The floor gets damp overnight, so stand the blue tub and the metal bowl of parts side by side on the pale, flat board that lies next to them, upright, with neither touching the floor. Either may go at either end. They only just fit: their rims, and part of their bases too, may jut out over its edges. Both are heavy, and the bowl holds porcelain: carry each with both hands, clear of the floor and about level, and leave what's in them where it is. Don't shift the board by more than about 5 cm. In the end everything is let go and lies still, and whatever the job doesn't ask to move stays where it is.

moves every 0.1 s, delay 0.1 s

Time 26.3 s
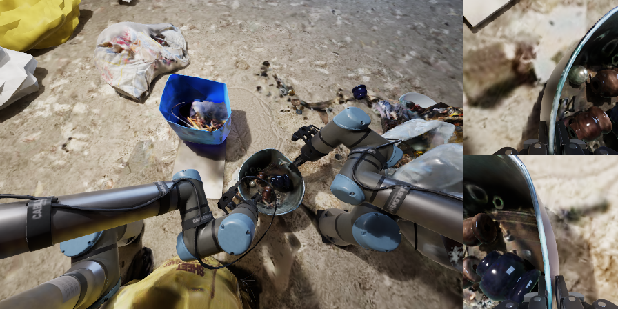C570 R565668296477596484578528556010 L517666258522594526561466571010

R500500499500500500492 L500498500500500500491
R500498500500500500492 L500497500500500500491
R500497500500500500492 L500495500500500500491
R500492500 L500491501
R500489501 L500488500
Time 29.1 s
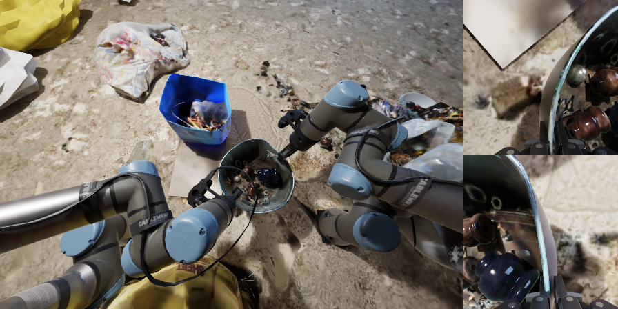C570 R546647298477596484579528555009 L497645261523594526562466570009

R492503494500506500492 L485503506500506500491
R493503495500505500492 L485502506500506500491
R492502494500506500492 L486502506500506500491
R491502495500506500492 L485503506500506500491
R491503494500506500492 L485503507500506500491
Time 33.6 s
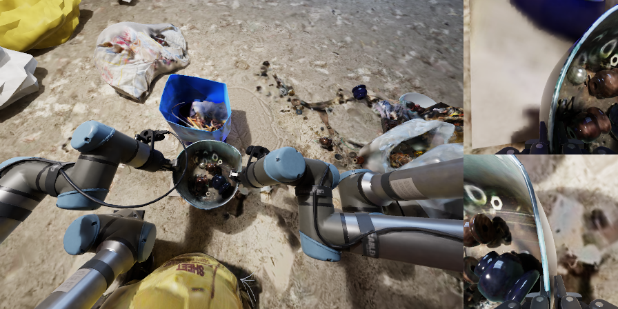C570 R503655277473596507593528476008 L443653290534594500594466498009

R483502494500507500492 L489502508499507500491
R485502495500506500492 L491502507500506500491
R485502495501506500492 L491502507500506500491
R485502496500506500492 L491502507500506499491
R483502495500506501492 L491503507499506499491
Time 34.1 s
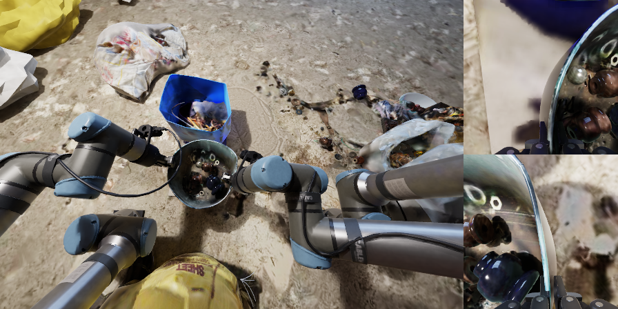C570 R496656275475596510590527467008 L438654294533594497594467489009

R483502495500507501492 L491503507499506499491
R483502495501506500492 L491502507499507500491
R483501495501507500492 L490502507500507500491
R484503496501506500492 L491503506499506500491
R485503496500506501492 L492505506499505499491
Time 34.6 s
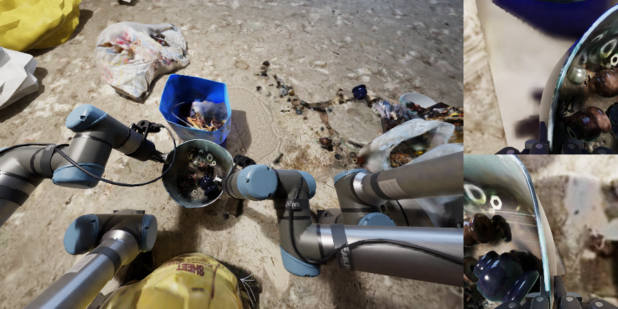C570 R489657273476596512586527458008 L433655297533594493592467479009

R486504497500505500492 L493505506499505500491
R487503497500505500492 L494504505500505500491
R490503498501504500492 L495503503500504500491
R491503498501503500492 L496504502499503499491
R492504499500503500492 L497505502499503499491
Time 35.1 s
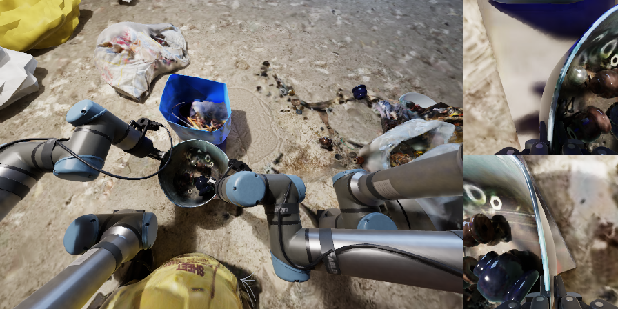C570 R484659271477596514583527451008 L430656300532594491590467472009

R492505498 L497506502499503500491
R493505499500503501492 L498505502
R493504499 L498505502499502500491
R494503499501502500492 L498504501
R494503500501502500492 L498504500499502499491
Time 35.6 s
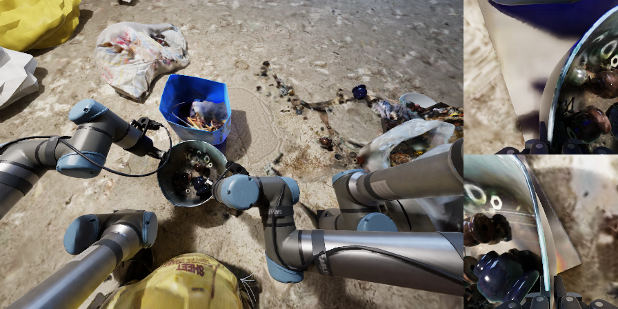C570 R481661270477596515581527448008 L428658301532594490589467469009

R496502500 L499503500
R497503500 L500504499
R498504500 L500505499
R498504500 L500505499499501500491
R498504500 L500505499
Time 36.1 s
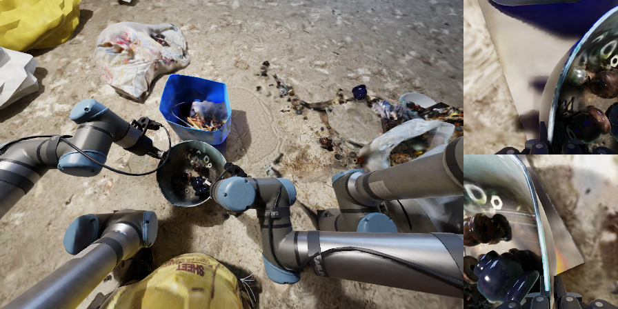C570 R480662270477596515580528447008 L427659302532594489589466468009

R498504500 L500504499
R498504500 L500504499
R498503500500501500492 L501504498
R499503500 L501504498
R498503500 L501504499499501499491
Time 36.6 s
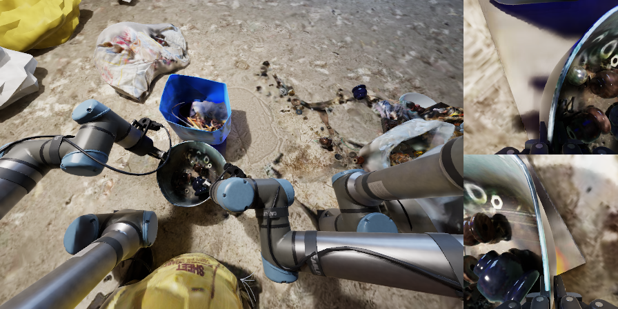C570 R479663270477596515580528447008 L427660302531594489588467467009

R499502500 L501503498
R499502500 L501504498
R499502500 L501504498
R499503501 L501504498
R499504501 L501504498
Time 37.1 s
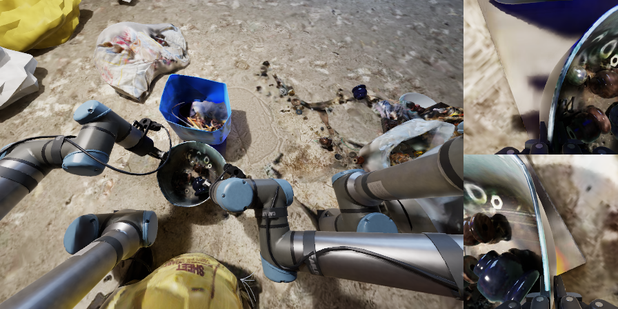C570 R479664270477596515580527446008 L427661302532594489588466467009

R499504501 L501504498
R500503501 L501504498
R500502501 L501503498
L501502498
L501502498
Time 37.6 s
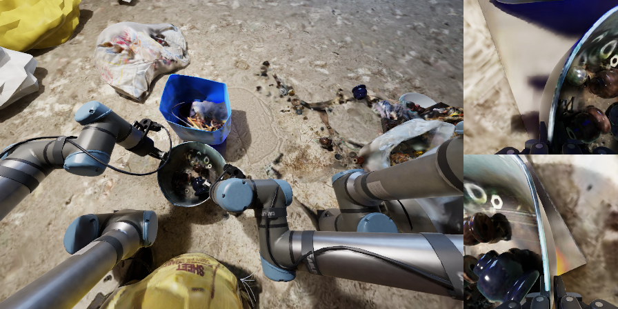C570 R479665270477596515580528446008 L427662303532594489588466467009

L501502498
L501502498
L501502498
L501502498
L501502498
R500501501501501500517 L501502498499500500516
R500501501501501500517 L501502498499500500516
R501500500501500500536 L501500498499500500535
R502499498500499499526 L500499498499500500526
R503493497500499499537 L498493499500500500536
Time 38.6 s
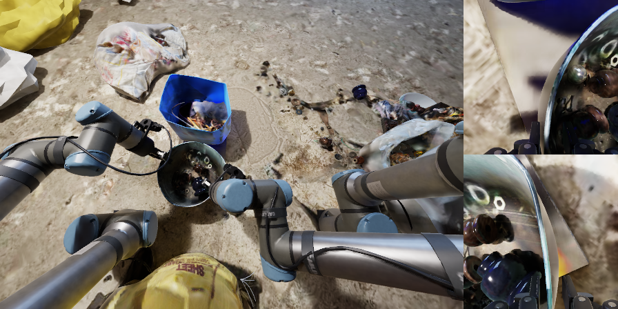C570 R478665270477596516579529446030 L427662302532594488588466467029

R504487497499500499527 L496487501500500500528
R506479495499500500534 L492478503500500500535
R508474495500500500522 L490474504499500500528
R506462496500500500525 L493462502500500500525
R503453498500500499514 L497453501500500500514
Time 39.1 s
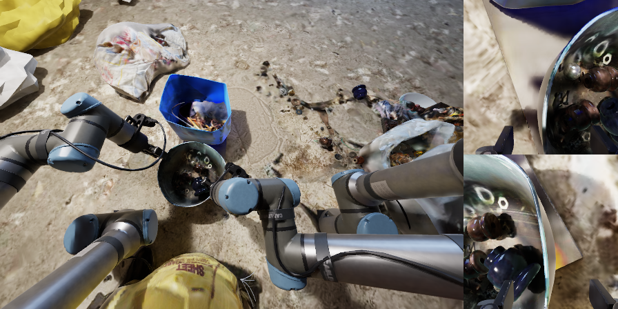C570 R480656269477596516579528446077 L424654303532594488588466467076

R500454499500500499508 L500454500500500500509
R501462500 L500462500
R501479500 L500480499
R501491499 L500491499
R501501499
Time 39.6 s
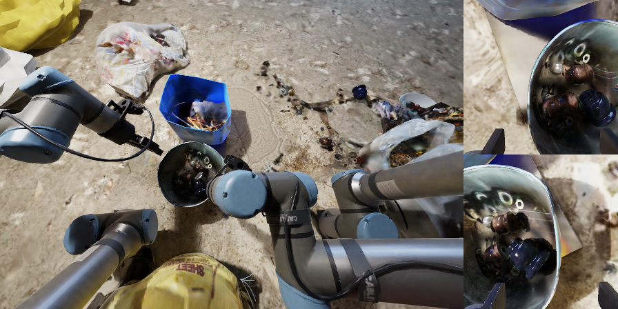C570 R480639269477596516579528446088 L424637303532594488588466467087

R501501499
R501501499
hold
hold
hold
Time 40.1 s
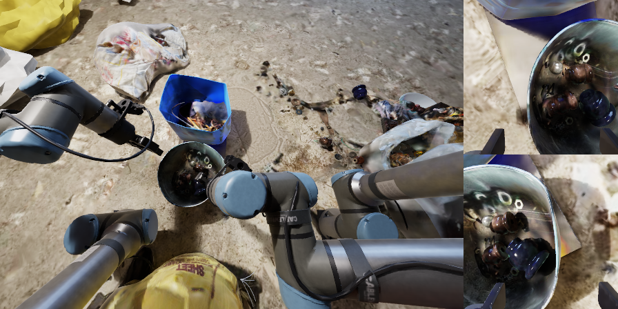C570 R481639268477596516580528446088 L424637303532594488588466467087

hold
hold
hold
hold
hold
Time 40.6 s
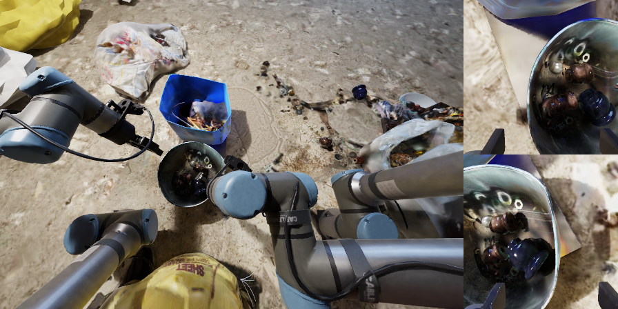C570 R481639268478596516580528446088 L424637303532594488588466467087

hold
hold
hold
hold
hold
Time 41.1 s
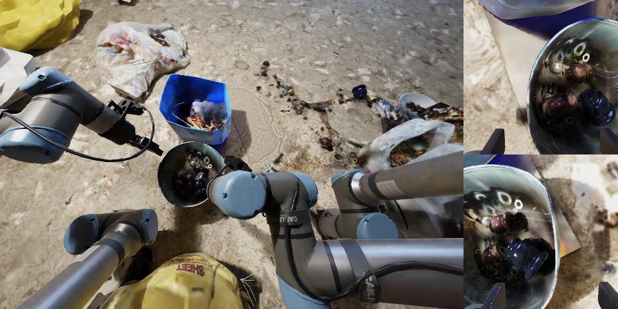C570 R481640268478596516580528446088 L424637303532594488588466467087

done
